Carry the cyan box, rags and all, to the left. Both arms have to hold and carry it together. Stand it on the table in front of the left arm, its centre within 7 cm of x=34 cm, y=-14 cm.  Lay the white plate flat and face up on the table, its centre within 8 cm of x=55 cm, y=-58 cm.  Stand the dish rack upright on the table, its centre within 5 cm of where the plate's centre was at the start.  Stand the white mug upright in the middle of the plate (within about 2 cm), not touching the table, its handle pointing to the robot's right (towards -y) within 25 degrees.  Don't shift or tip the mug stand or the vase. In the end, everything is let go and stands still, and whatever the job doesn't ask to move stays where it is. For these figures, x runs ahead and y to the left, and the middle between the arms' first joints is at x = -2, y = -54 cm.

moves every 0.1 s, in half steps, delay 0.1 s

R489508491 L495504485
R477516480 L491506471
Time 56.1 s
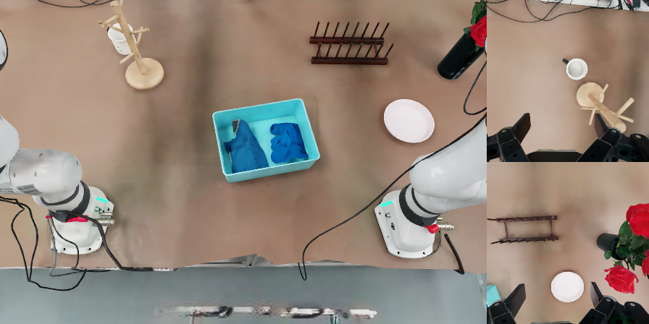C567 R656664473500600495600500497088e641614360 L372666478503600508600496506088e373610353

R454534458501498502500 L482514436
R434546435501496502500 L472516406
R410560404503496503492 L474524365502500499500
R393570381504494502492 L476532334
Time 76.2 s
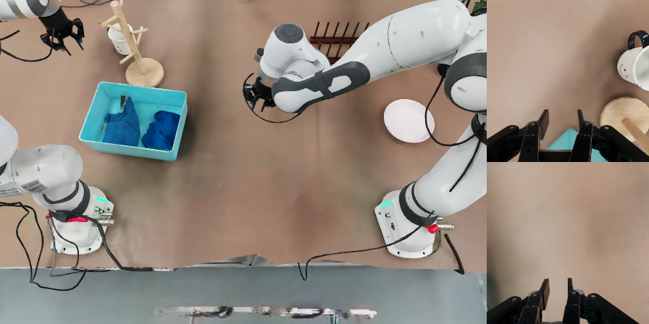C567 R520744407484599503596517479027e612614351 L356734460503600497580499561042e369612356

R686496517507502508500 L493536643486440515500
R683496520508502509500 L506538642486440515500
R681494521508502509500 L526540638486442515500
R682494525508502509500 L538540633486444515500
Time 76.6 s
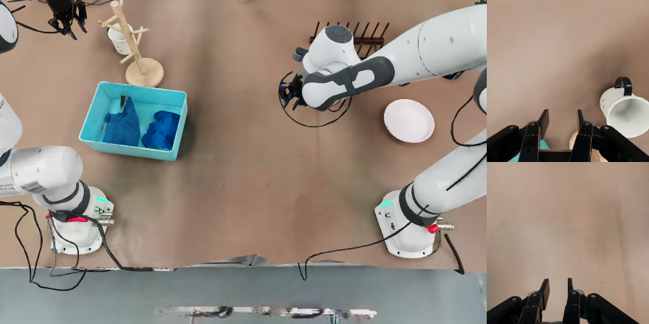C567 R547747410479598503595521477027e621609343 L357735479503600493557504582042e368621373

R682494528509502508500 L554540625487446516500
R679494528509502508500 L568540616489448515500
R677496525508504509500 L581538604489452515500
R673496523508504509500 L589538595489456512500
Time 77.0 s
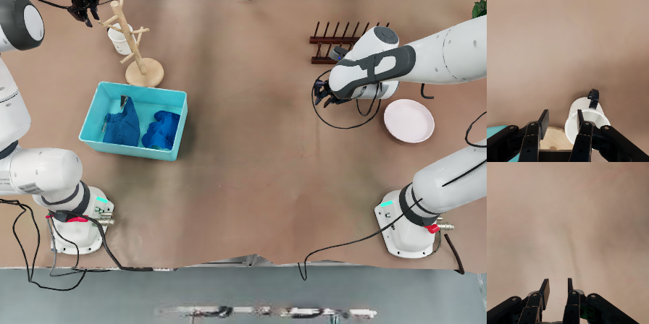C567 R575750415476597505594524475027e628607336 L367736494501599489533510594042e371633387

R673496518508502509500 L589536582491462511500
R671496512506502510500 L585538572494466508500
R669496500506502510500 L567538556495474507500
R666494494505502512500 L549536542495480507500
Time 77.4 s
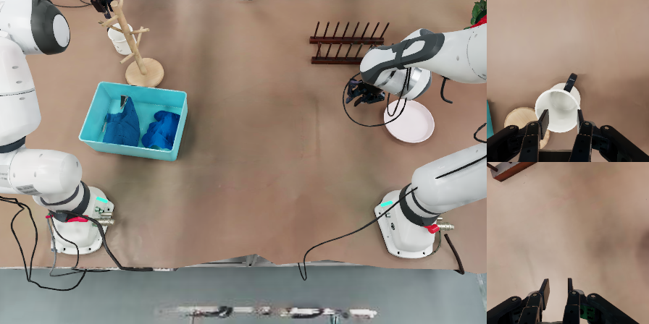C567 R604753418474596508592527473027e633606334 L381737505500599486515514598042e376646396

R664494486505502512500 L526534528497486505500
R660492481506502513500 L511530519497490505500
R659492474506502513500 L503528510497492503500
R660494468508502512500 L502528506495494504500
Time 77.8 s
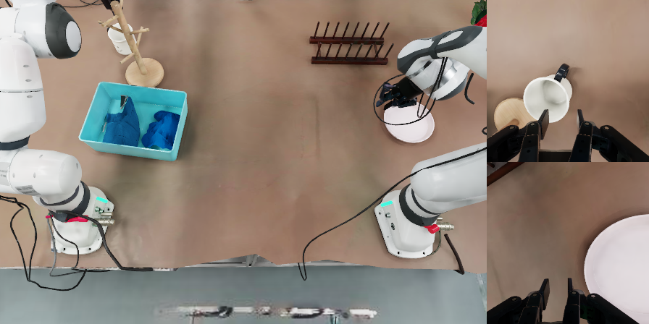C567 R631755416470595508591531471027e639606334 L386738508500599486510514598042e379653400

R661494460506502510500 L503528503495494504500
R661498454506500510500 L503530503495494504500
R654500452505498509500 L504530505
R651502455504498507500 L504522505
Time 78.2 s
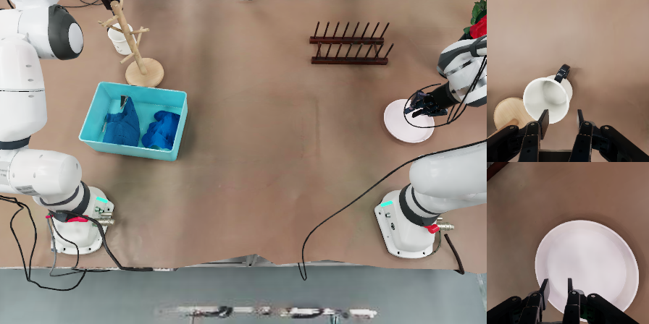C567 R656756408465593512588537469027e645606333 L385739508500599484508516598042e379655401

R632504463 L503510503
R619508469500496503500
R591510480 L497492500
R572510486498494501500 L496490498
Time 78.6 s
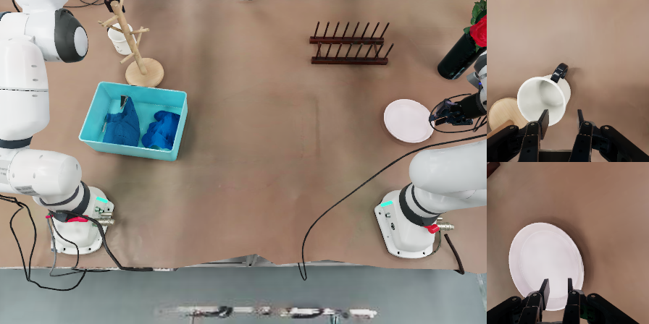C567 R674756402462591515585541468027e649606333 L386742509499599484507516598042e380659402

R547508494497492500500 L497494497
R531506497497492500500 L499498496
R521502500497492500500 L500500494
R518500500499494498500 L500500494
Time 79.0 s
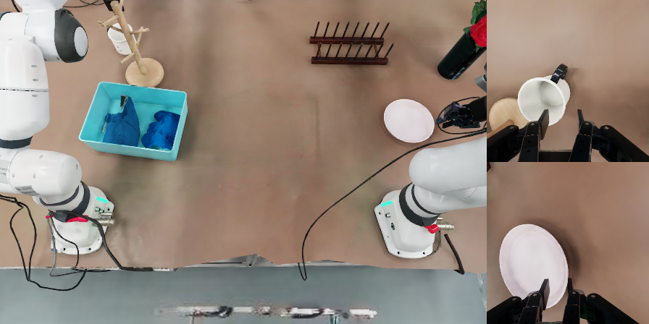C567 R679758400462591515585541468027e650607336 L386741510498599484507516598042e380659402

R517498501500494500500 L500500494
R517498501500494500500 L499500496
R517498501 L499500496
R513500500 L499500496
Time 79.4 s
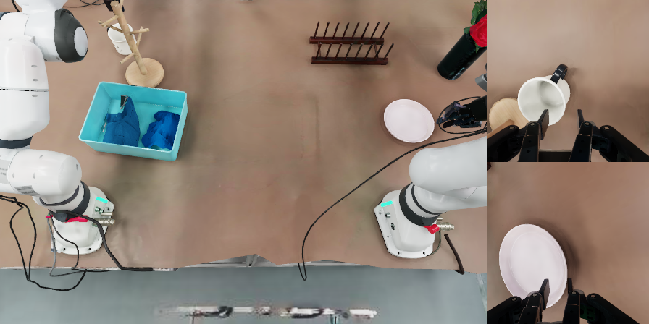C567 R680757400462591514586541469027e650607336 L386742510498599484507516598042e380659402

R507502499 L499500496
L499500496
L500498497
hold
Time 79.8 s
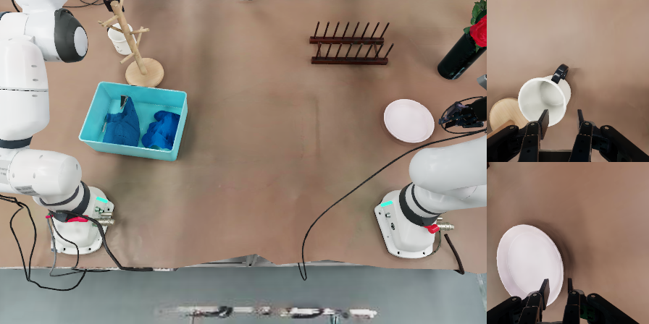C567 R682758400461591513586541470027e651608338 L386742509498599484507517598042e380659402

hold
hold
hold
hold
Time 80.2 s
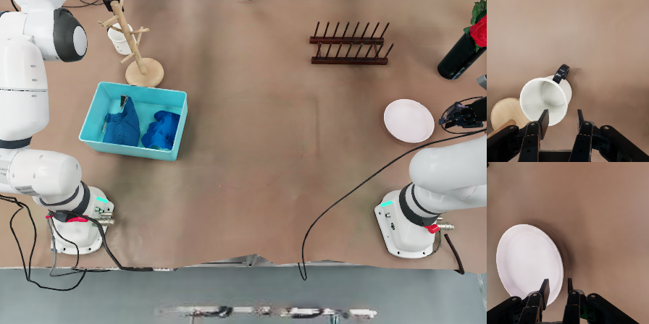C567 R682758400461591513586541470027e651608338 L386741509499599483507517598042e379658402

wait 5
R494514505 L498516501
R490528506 L497532500
R485548510 L496552498
R480568514 L496564495
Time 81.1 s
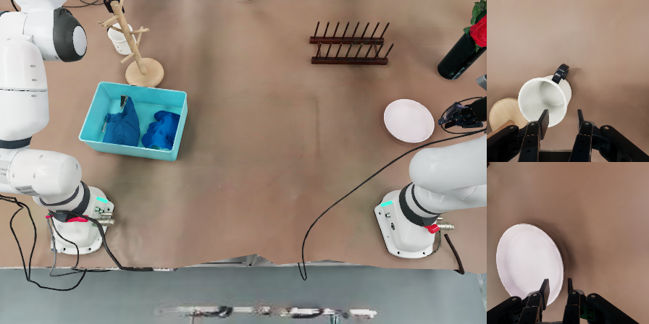C567 R681758400461591514586541471027e651608339 L386743509499599484507516598042e379658402

R484572512 L496570493
R488570510 L496570493
R492560512 L498562494
R495550515 L500552497
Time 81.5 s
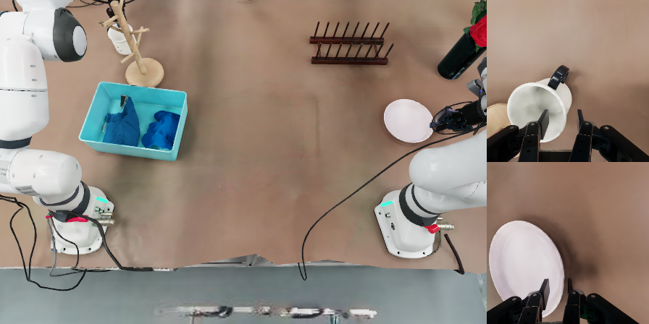C567 R677766401460591513586542471027e652610347 L385753507499599483507517598042e379658402

R499536514 L500534503
R502526511 L500520506
R505516509 L501512507
R505512509502504496500 L501508510
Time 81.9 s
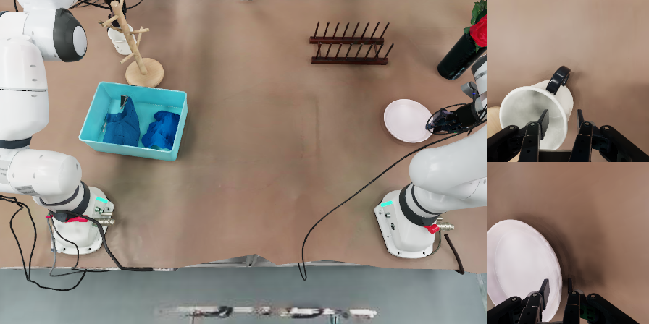C567 R676770401460591512586542471027e652612352 L385757506499599483506517598042e379658402

R505512509502504496500 L499508508
R505512509502504496500 L501508507
R502512506500504497473 L501508507503502500460
R500510503499502498473 L501508507502502499460
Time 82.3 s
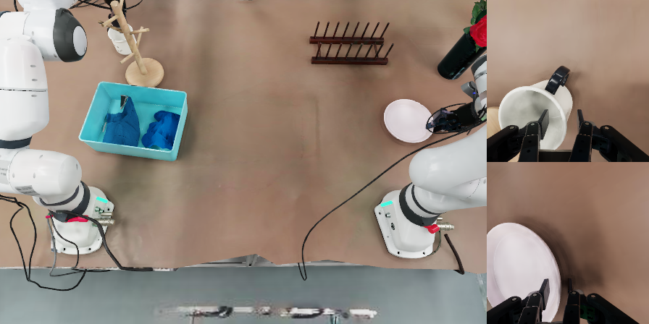C567 R677770402461591513586541471026e652612352 L385757506499599484506516598042e379658402

R501506502499500498475 L501506504500502500460
R501502502500500500491 L500504503500502500473
R501502502500500500495 L498500504500502500487
R503502500500500500495 L500498503500500500492
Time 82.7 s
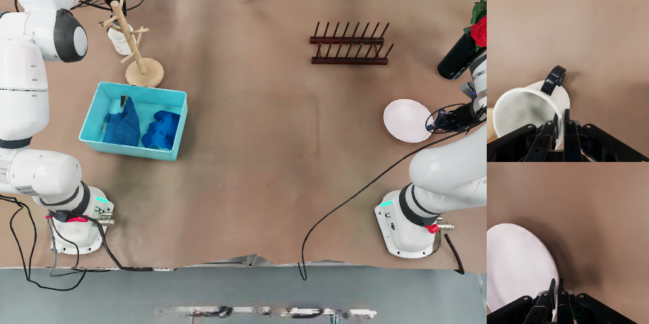C567 R677771402461591513586541470005e652612353 L385759506499599484507516598008e379659402

R503502500500500500495 L500498503500500500492
L500498503500500500492
hold
hold
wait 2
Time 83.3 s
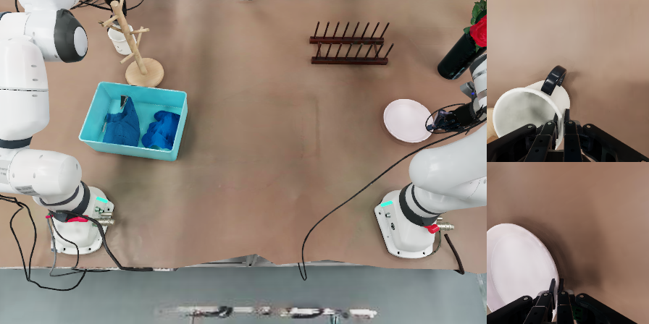C567 R677771402461591513586541470005e652612354 L385759507499599484507516598008e379659402

R502488499 L499484498
R502472499 L497470497
R500448497 L497446497
R499424496 L499424496
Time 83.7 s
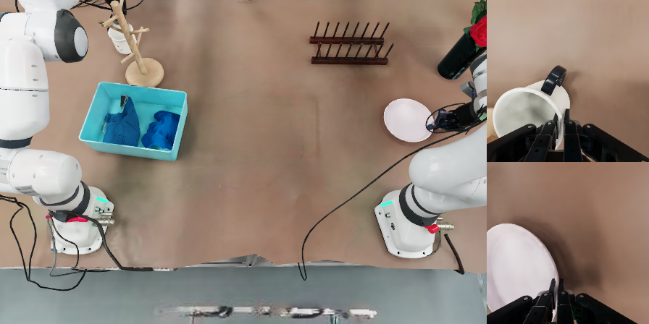C567 R677771403462591513586541470005e652612353 L385758508499599485507515599008e379659402

R495416494 L499420493
R489414493 L498422489
R481430490 L497442487
R476446484 L497460484
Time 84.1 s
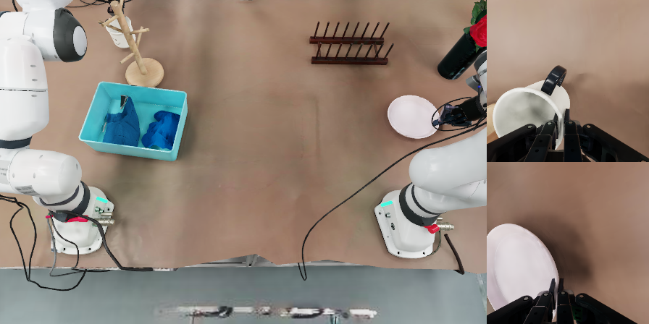C567 R680765405463592513587539470005e652610348 L385750509500599485507515599008e379658402

R473460478 L497474484
R475468477 L497480484
R478468477 L497480484
R477468480 L497480484
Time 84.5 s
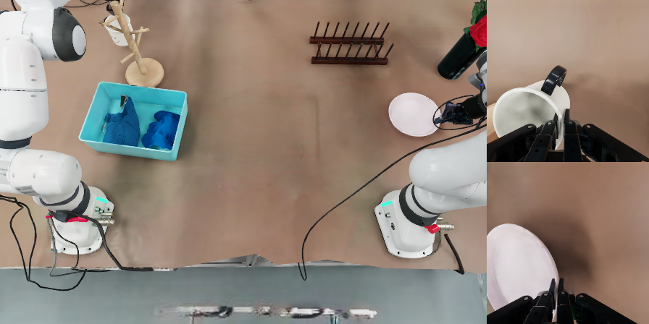C567 R679763405463592513587539470005e651609345 L385748509500599485507515599008e379657401

R481466487 L498480486
R487466498 L498484489
R495468510507500499496 L499490490
R500474516506500498496 L501498492
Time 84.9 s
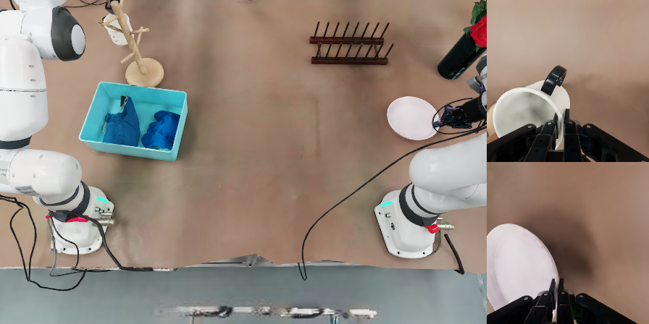C567 R677762401461591511586541469005e651608342 L385746508499599484507516598008e379656401

R502484514 L501504492
R502494509 L502506496
R503502503 L500504500
R504508499 L501502504
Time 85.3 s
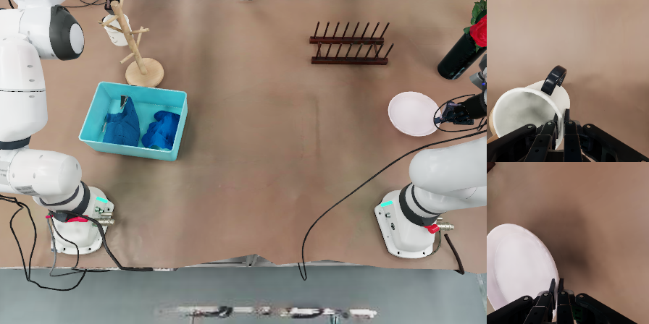C567 R676758402461591514586541470005e650607337 L385746506499599483507517598008e379655400

R506508500 L500500506
R506508500 L501500507
R506508500 L500500506
R506508500 L500500506
R506508500
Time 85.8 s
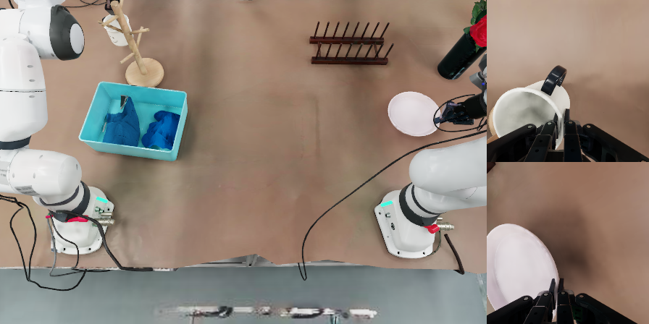C567 R676758402461591514586541470005e650607337 L385746506499599484507517598008e379655400

R506508500
R506508500
R506506500
R505504503
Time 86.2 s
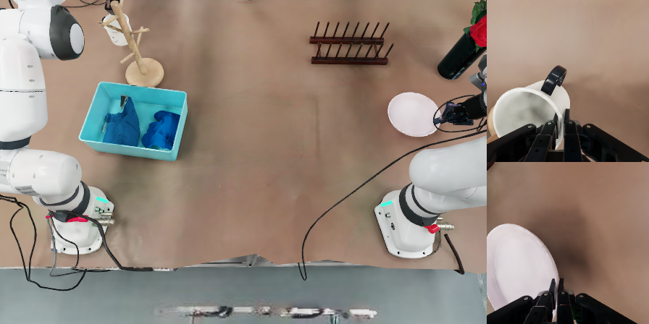C567 R676759402462591513586541470005e650607338 L385746507499599484507516598008e379655400

R504502505
R504500505
R503498503
hold
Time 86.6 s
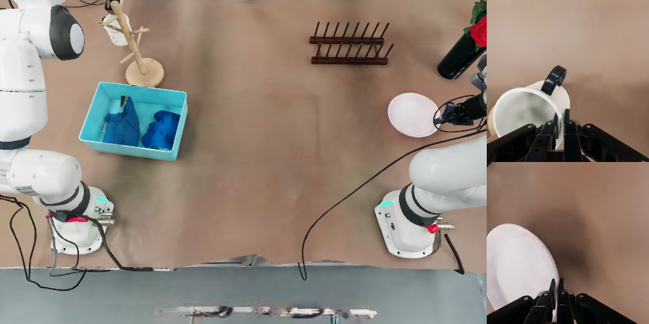C567 R677759402462592513586540470005e650608339 L385746507499599484507516598008e379655400

hold
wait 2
R483498504 L504496502500508500492
R467498510 L507490502500516500492
R430498523 L514480504501532502492
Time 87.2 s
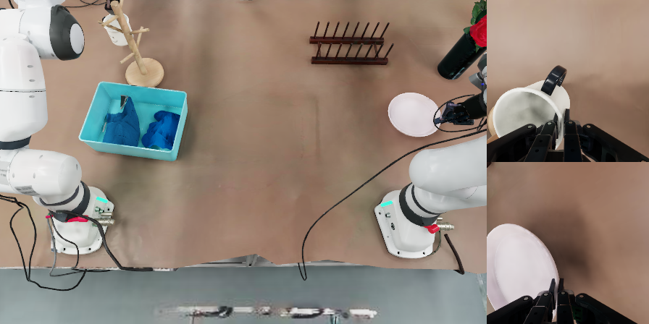C567 R677759403462592513587540470005e650608339 L385746507499599484509516598008e380655400

R400498533 L518468506501544502492
R366498544 L522458507500558503492
R346494548504504502495 L522452507500566506492
R336490548507506502495 L524450506500572506492
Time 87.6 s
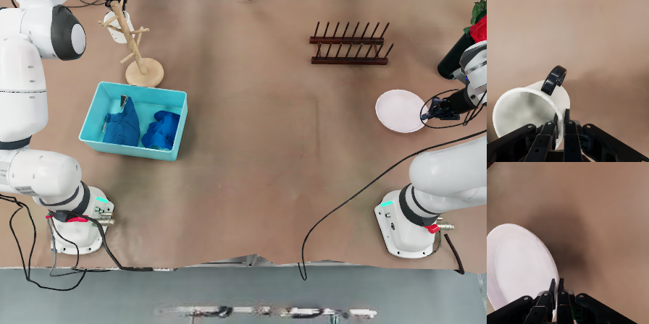C567 R664760408462592510587539470005e647608341 L389743508498599486531514594008e381654400

R336486546507506502496 L525452505498574507492
R339484543507506502495 L525456502498574507492
R342482543506506500495 L525458502498574507492
R345484543506506500495 L528460502498574507492
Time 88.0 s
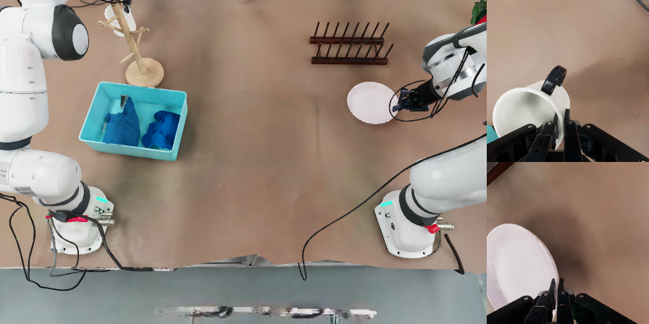C567 R639760417462592511587539471005e641608343 L395737509493599489564513576008e384652399

R348486546504508502496 L528462502499574508492
R349488551504508502496 L533464501499574508492
R352494555503508503496 L535466501501574507492
R354502557501508502496 L540470500501576507492
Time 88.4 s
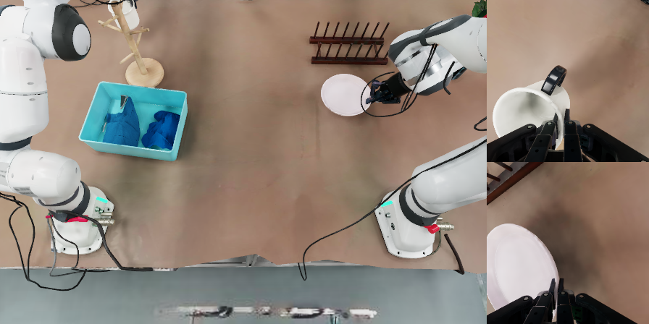C567 R615758423462592512587540470005e635608344 L402732509489599492588513546008e386650397

R354508560501508502496 L543474498501576507492
R352510561500508500496 L547476494502576506492
R349512561500508500496 L552478493502576506492
R349512561501510502496 L558480487504574507492
